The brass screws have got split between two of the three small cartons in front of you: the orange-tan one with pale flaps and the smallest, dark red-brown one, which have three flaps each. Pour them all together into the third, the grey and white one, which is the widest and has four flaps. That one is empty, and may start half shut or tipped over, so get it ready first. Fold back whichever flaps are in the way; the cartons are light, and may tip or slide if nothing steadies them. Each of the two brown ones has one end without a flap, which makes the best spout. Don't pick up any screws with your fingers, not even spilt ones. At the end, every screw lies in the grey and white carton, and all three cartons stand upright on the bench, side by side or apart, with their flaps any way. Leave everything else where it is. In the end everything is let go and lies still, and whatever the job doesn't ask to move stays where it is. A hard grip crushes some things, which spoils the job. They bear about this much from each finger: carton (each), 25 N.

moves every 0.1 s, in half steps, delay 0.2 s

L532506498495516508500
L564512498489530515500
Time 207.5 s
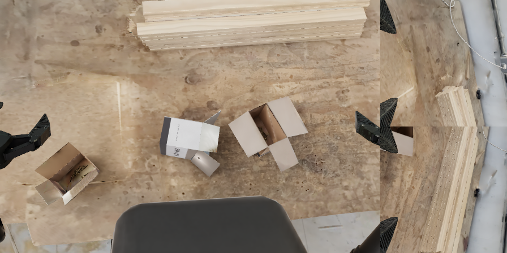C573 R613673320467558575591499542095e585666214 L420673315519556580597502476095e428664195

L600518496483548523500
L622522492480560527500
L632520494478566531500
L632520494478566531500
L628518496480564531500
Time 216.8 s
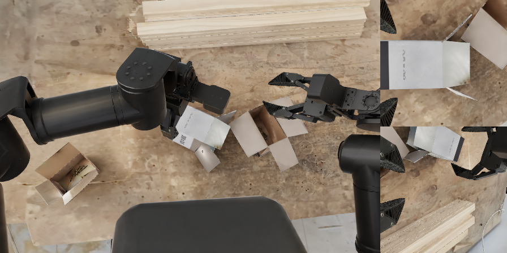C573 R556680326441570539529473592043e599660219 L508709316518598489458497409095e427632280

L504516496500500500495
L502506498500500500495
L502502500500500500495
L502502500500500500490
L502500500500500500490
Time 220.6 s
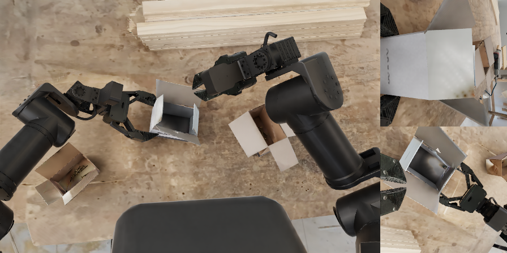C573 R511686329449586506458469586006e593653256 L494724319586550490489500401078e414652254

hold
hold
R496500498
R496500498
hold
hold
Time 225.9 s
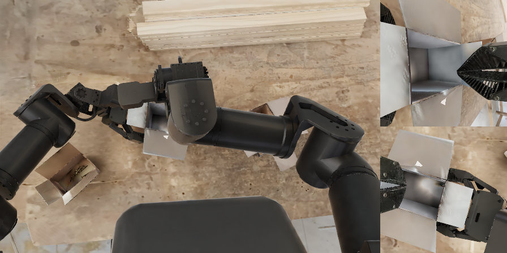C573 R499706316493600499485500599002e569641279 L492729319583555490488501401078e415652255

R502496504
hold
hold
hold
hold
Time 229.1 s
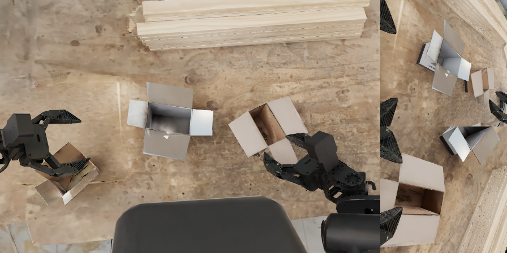C573 R568705298464573558583496555074e586653179 L449697297574561527534501406095e375599224

R517518483498508502500e529476482 L407504392489460509495
R506504494 L412524399491462509495
L416546405492464506500
Re534486498 L435558426492472504500
Re542482497 L454562445494480502500
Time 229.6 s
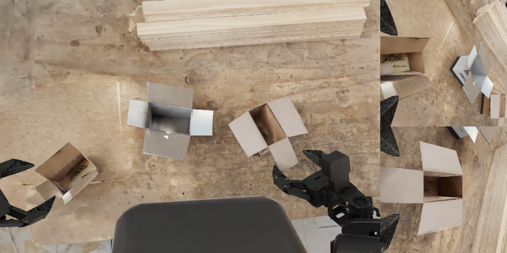C573 R575710293469571564590500543088e580648170 L426700274555568547565500424090e377576225

R502502496 L480534475498490500500
L495514488
hold
hold
hold
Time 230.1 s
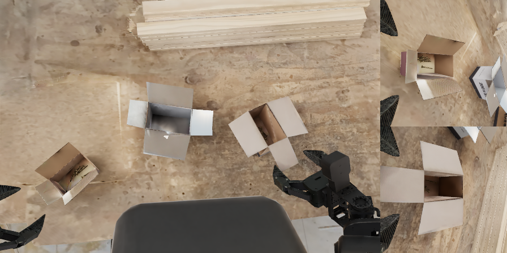C573 R575710293469571564590499544088e584646170 L418708265548571551573500432090e375582223

hold
hold
hold
hold
hold
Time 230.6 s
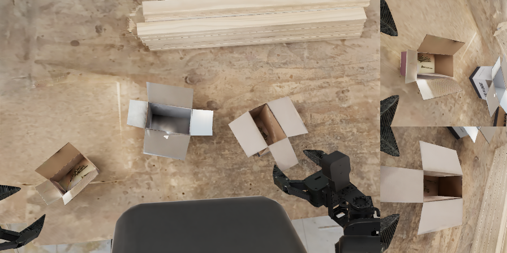C573 R575710293469571564590500544088e585646171 L418709265548571551573500432090e375582223

R493514512
R488528525500502502500
R480538537
R479542545e527526544
R479540545e533522546
R482538539
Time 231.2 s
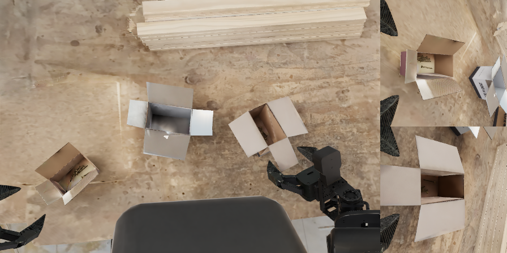C573 R573716298470571564591501542088e585649175 L418709265548571551573499432090e375582223

R482530537
R484526533
R490518527
R491514521e517506523
R495504514502500500494e517500515
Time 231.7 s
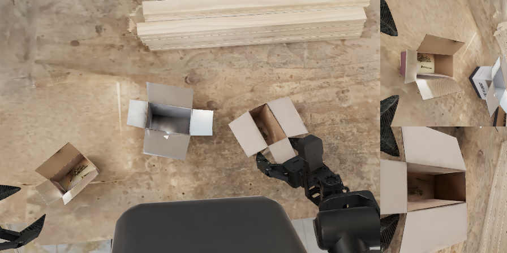C573 R569725305470571564591501542088e589654183 L418709265548571551573499432090e375582223

R498500506500498500494
R500498504500498500488
R500498504500500500488
R500500502500500500488
R498500502500500500488
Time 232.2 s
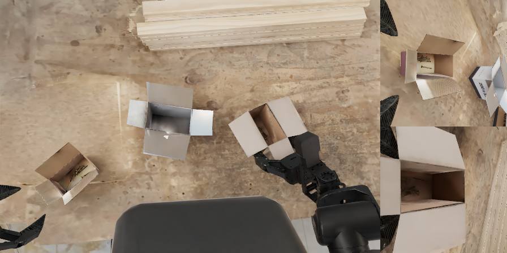C573 R568726307469571564590501543080e591655186 L418709265548571551573499432090e375582223

R498500502500500500488
R498500502500500500488
R500500500500500500488
R500500500500500500489
R500500500500500500494
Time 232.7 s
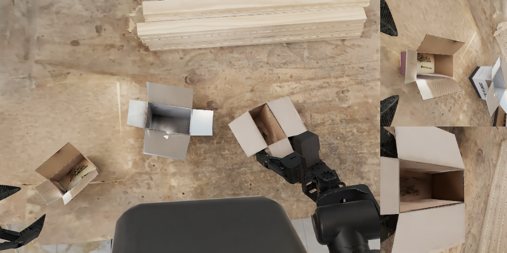C573 R568726308469571564590501543065e591655186 L418709265548571551573499432090e375582223

R500500500500500500494
R500500500500500500494
R500500500500500500504
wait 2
R500482500
R500464500
R496436502502498500500
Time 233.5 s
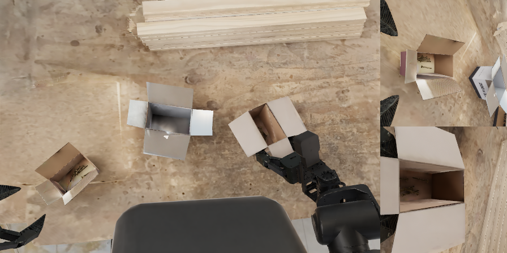C573 R568726307469571563590501543065e591655186 L418709265548571551573499432090e375582223

R492420504502494500500
R469404518498478496500
R450394529495464490500
R435382546499452484500
R431386548497444480500
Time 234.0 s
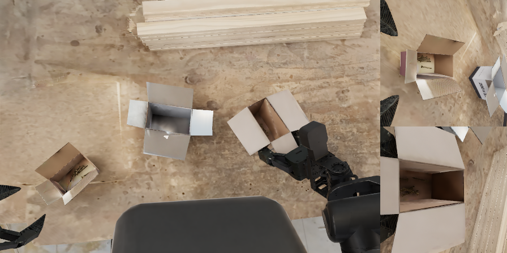C573 R564710307465574557586502551065e597653192 L418709265548571551573499432090e375582223

R433410550498438474500
R439430554500438470500
R445454546500438466500
R451458549504440464500
R453464549508440463500
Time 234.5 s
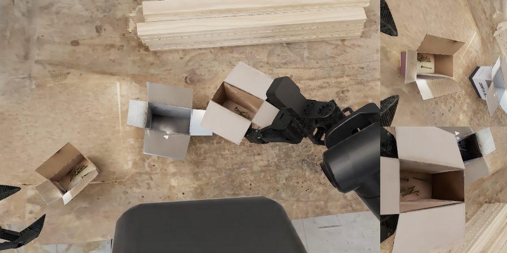C573 R545692315456585531550495586065e616644234 L418709265548571551573499432090e375582223

R451464549510440461500
R451468547514440461500
R447468545518440463500
R448472541520442465500
R448476537522444465500
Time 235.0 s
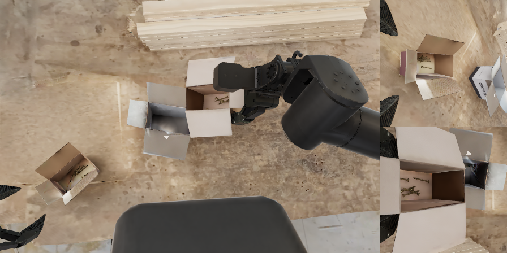C573 R533686323473595516497483598065e613623268 L418709265548571551573499432090e375582223

R450480533526444466500
R448482531528444470500
R454488529530446472500
R454490527532446474500
R453494523535446476500
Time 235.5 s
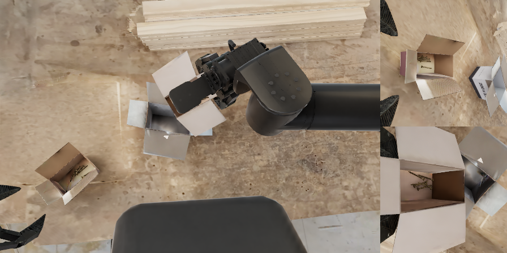C573 R520682331491595528445471578065e601609284 L418709265548571551573499432090e375582223

R455494525537448480500
R455496523537448484500e490490507
R455498523539448488500e498496502
R465504516531458490500
R477508511526466492500
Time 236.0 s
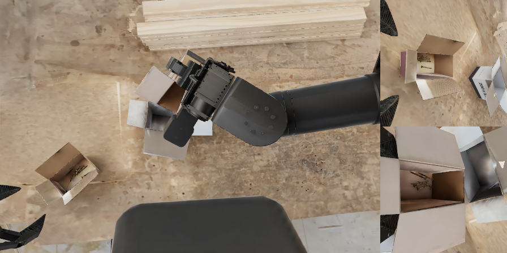C573 R509680337489585552414466537065e595604288 L418709265548571551573499432090e375582223

R487500509514482497500
R502504502
hold
hold
hold
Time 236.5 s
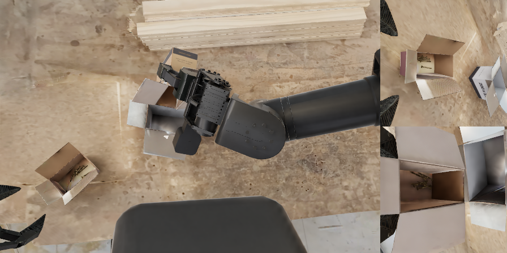C573 R503681340478575563406466509065e595603288 L418709265548571551573499432090e375582223

R501498492516500497500
R503498482530500496500
R497510458530498498500
R497508456530498498500
R495508456532498496500
R493508458532498496500
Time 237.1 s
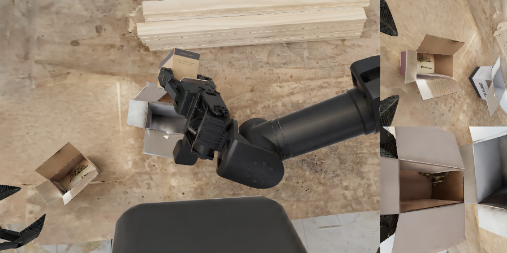C573 R504678338480559578406466502065e591608289 L418709265548571551573499432090e375582223

R493512456532498498500e469570490
R495512458532498498500e483580477
R499520458530500498500
R497518458532500498500
R495518458532500498500e501590448
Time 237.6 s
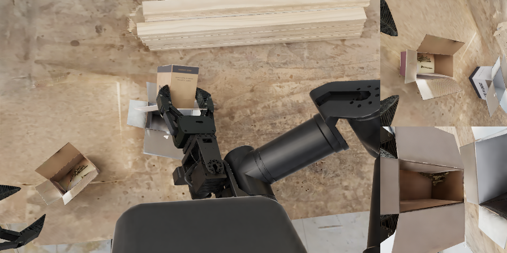C573 R503676330480531593405469490065e584623287 L418709265548571551573499432090e375582223

R495522458532500498500e508592437
R508526461530504498500
R506524462530504496500
R498514474518500499500e501546458
R497510488e510526471
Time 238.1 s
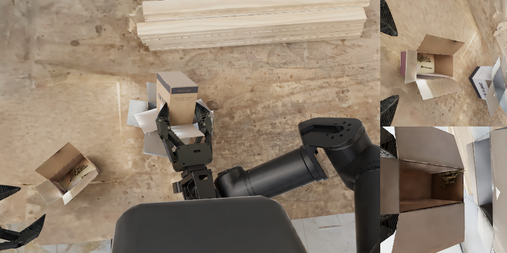C573 R503678321480501598405475481065e583640277 L418709265548571551573499432090e375582223

R506506498
hold
hold
hold
hold
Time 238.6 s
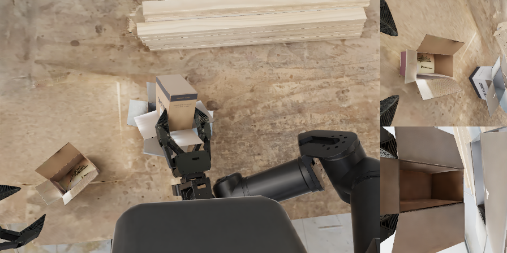C573 R502679318480496598405476480065e583645272 L418709265548571551573499432090e375582223

hold
hold
R501494516480500501500
R500486534462502502500
R501466556444500503500e558428532
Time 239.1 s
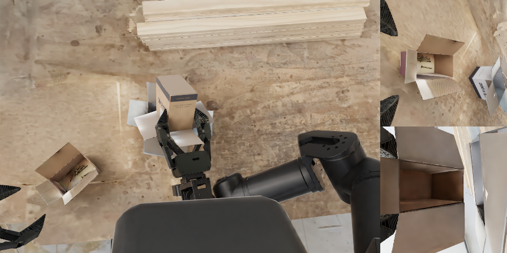C573 R502680319481500598405476481065e584644273 L418709265548571551573499432090e375582223

R500462568432500504500e568406536
R509460574428502508500
R504462572436502506500
R503464554456500505500e531418522
R509472544452510509500e521436515
